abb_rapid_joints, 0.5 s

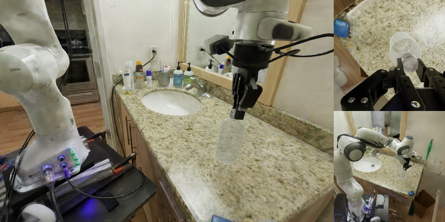R joints -39 1 -17 -122 0 123 -2, 303 -451 195, -1 0 -100, 82 57 -1, 27. Camera -97 -567 382, 67 60 -45, 67 -74 1
MoveAbsJ [-38.8,1.0,-17.2,-121.7,0.2,123.2,-1.7], vmax, fine, tool0;
g_MoveTo 27.3;

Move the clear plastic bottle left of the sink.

MoveAbsJ [-17.5,4.8,-8.2,-117.4,-0.5,122.7,-7.0], vmax, fine, tool0;
g_MoveTo 0.4;
